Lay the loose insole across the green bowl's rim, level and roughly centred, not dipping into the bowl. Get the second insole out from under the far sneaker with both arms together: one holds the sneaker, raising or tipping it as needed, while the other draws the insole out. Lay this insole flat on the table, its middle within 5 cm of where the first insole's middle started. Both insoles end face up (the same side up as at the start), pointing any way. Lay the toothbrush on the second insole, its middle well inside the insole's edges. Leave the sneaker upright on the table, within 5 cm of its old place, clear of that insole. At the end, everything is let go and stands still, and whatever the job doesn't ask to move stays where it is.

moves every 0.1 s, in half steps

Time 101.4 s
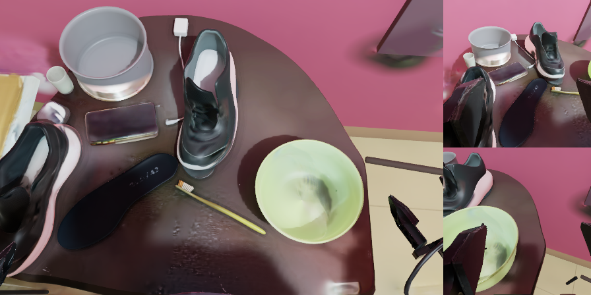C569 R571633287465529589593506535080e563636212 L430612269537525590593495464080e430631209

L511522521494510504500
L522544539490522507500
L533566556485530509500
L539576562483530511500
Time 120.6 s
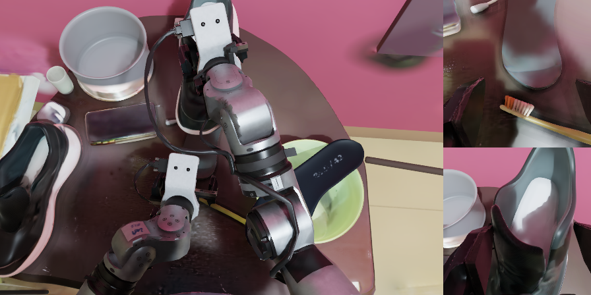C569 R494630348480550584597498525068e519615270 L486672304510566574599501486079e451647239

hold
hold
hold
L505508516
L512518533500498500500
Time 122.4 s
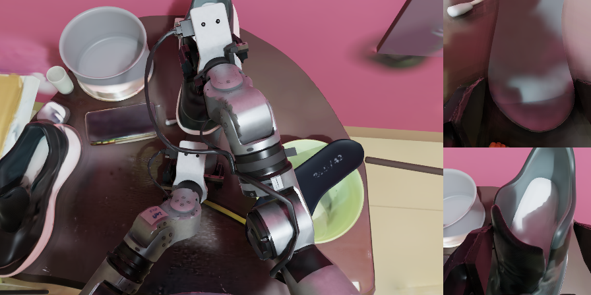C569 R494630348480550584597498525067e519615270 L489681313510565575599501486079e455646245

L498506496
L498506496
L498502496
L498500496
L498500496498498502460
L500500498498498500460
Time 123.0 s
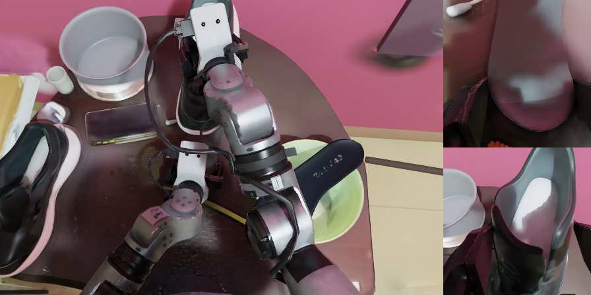C569 R494630348480550584597498525067e519615270 L489681313509566575599501486073e455646245

L498500500500498500460
L498500500500500500460
L496500500500500500460
L496476492
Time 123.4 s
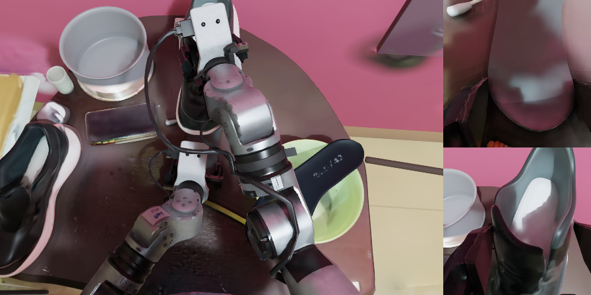C569 R494630348480550584597498525067e519615270 L489681313509566575599502487072e455646244

L497450484
L490440461
L487440445504502494490
L476458429506508494490
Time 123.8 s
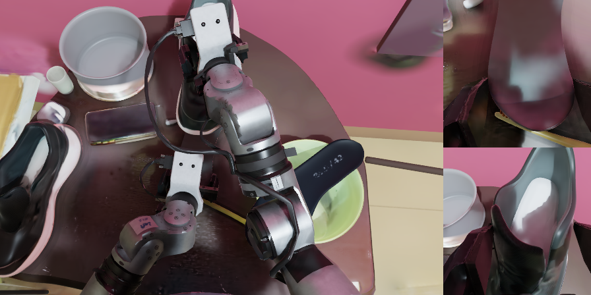C569 R494630348480550584597498525067e519615270 L486675304509568573599502485072e451646239

L470468422506514494490
L446476425506512494490
L432478428506508492490
L413478439508502492490e425448396
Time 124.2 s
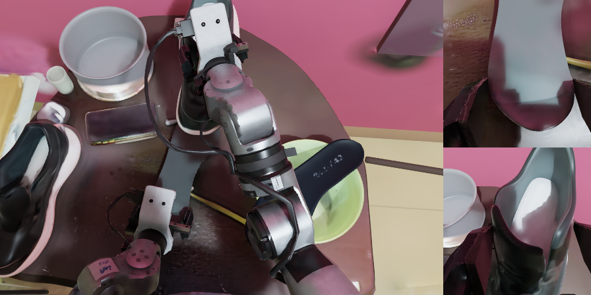C569 R494630348480550584597498525067e519615270 L474675288514570570598502479072e439642224

L409476447511498491490e435430394
L398476457512498495490
L394476460514500497490
R498522492496500500490 L400476465514504497490
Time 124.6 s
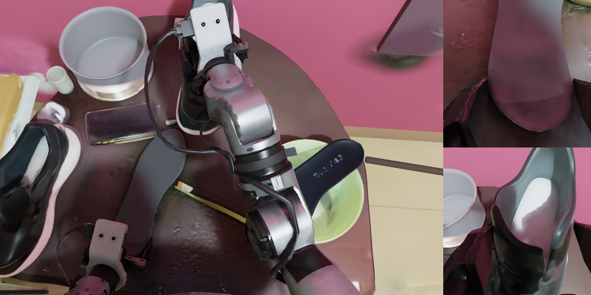C569 R494630348480550584597498525067e519615270 L459676276515571569598499479072e429629207

R499544486492500502490 L401478471516504499490
R497562478488498501490 L419484482516510501490
R495562478488498501490 L437490487514514501490
R495552482492498502490 L458504494512512503490
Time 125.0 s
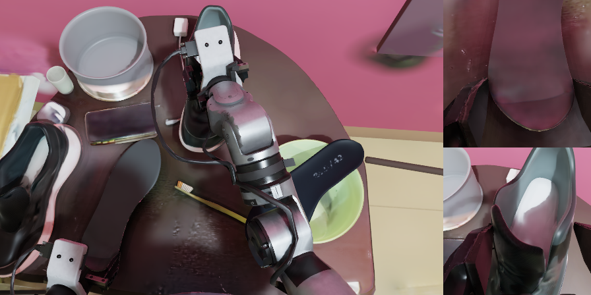C569 R495642344480557579597500525067e519620268 L444676269520567571597498474072e428618199

R493544486494498502490 L470516494508506502490
R494532494 L480524495506504502490
R494526498 L488528491
R496526498 L492518494
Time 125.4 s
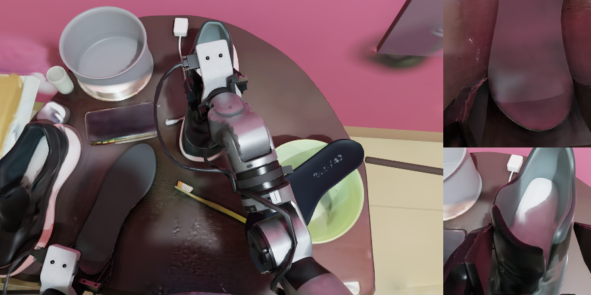C569 R495648343479559578597501525067e520622266 L441680269521566572596500473072e429619198

R494528498 L496506496
R494516500
R494506502 L498496500
R496502498 L498496500
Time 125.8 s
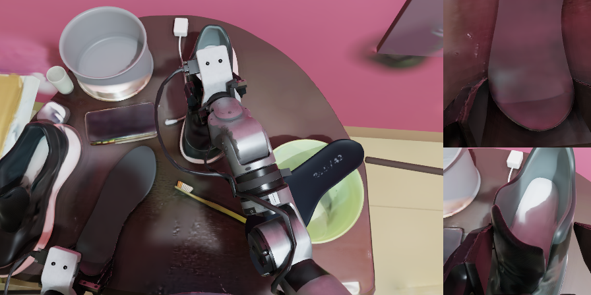C569 R495651343479558578597501525067e520624266 L441681268521566572596500472072e429620198

R496502498 L498496502
R496502498 L498496500
R496502498
R496502498
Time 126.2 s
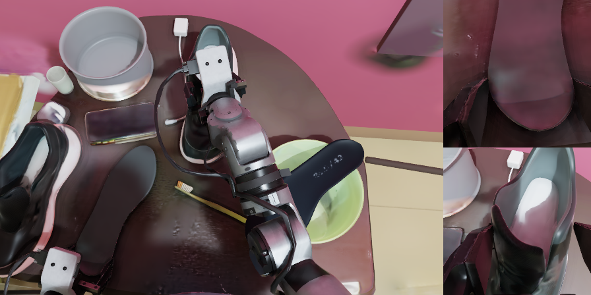C569 R495651343479558579597501525067e520624266 L441681268521565573596500472072e430620198

hold
hold
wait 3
R498500500500500500514 L500500500498500500514
R500500500500500500513 L500500500498500500508
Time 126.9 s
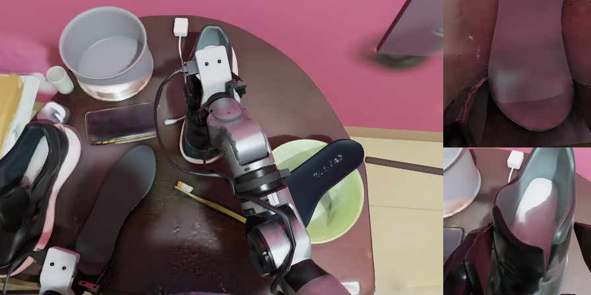C569 R494651343479558579597501525073e520624266 L441680268521565573596501472075e429620198

R500500500500500500511 L500500500500498500507
R504504498
R504504498
R504504498
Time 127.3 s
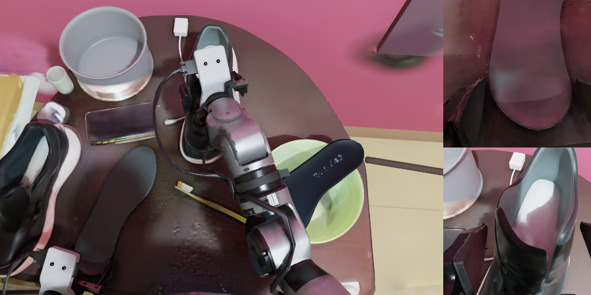C569 R494651343478558579597501526079e520624266 L441680268521565573596501472079e429619198

R504502500
R507480486500498500500 L505478510500504500500
R509460472500496500500 L511458523500508500500
R518442461506492508500 L532450532502522500500
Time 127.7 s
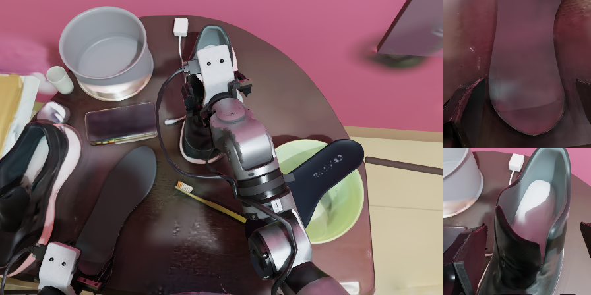C569 R496647340477557579596501527079e521626264 L442676270524565572595501468079e427618200

R526440455509488515500 L552456537504534500500
R555448453515488519500 L572468536504548502500
R575454450517490519500 L580474536504556504500
R587458447521490515500 L585484528504562506460
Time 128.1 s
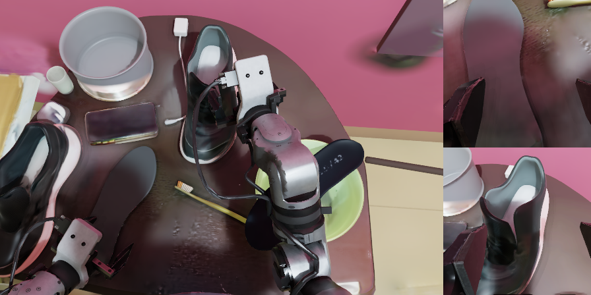C569 R508639333470549582595507531079e530634259 L454670278542563565582504443072e423617209

R589458443523490513500 L583488522504564508460
R593460443524490509500 L581492518506566508464
R597460443524494507500 L577498514505564510484e500528568
R603464443522496501500 L571504512503562510494e507534566
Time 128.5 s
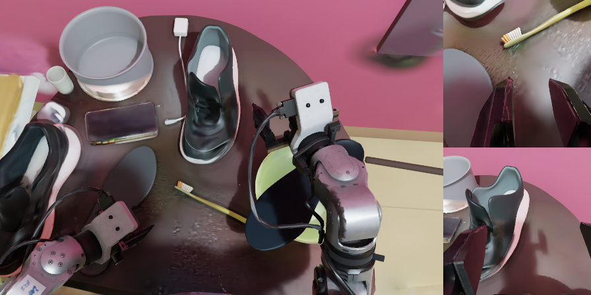C569 R523634324465538586593506536079e543639252 L468667282561562550557510418030e421619220

R605466443518498499500 L570508510503560512500
R609470446514502497500 L566510507501558512500
R611478446510506497500 L566514505501558512500
R607488450506508496500 L564516507499556514500
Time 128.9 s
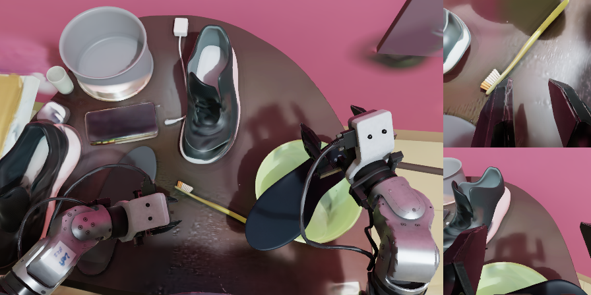C569 R541630314465532588593500537079e555640241 L482666285573563527523515404030e424626233

R603492453504508498500 L564516507499556516500
R582492460502504502500 L562516507499556518500
R570494466502500506500 L560514507501554520500
R545496480500500506500 L554514507501552522500
